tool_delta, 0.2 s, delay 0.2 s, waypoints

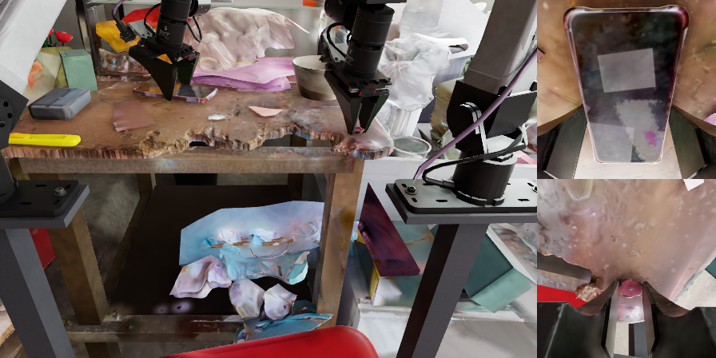R 169 259 648, -7 98 21, 93 -1 36, 24. L -200 258 833, -29 95 7, 25 0 97, 81. Camera 274, 2 51 86, 100 -3 0

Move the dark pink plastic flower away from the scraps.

R504502501500503501517 L499499502501500500506
